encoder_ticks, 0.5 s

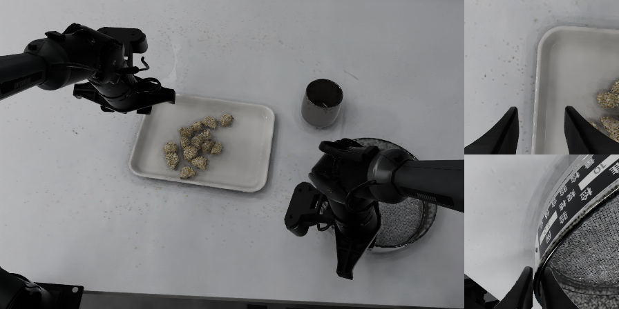R joints 47 96 -41 -9 55 -21, 152 -198 49, -6 -39 -92, 96 -28 6, 5. L joints -17 100 -58 5 36 -29, 355 205 90, 32 -2 -95, 0 -100 2, 35. Camera -97 -5 726, 50 4 -87, 9 -100 0
2577,3143,1587,1941,2674,1813,5,1856,3182,1386,2104,2457,1721,35

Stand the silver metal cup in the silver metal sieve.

2580,3175,1605,1933,2682,1766,32,1853,3198,1396,2104,2452,1771,36
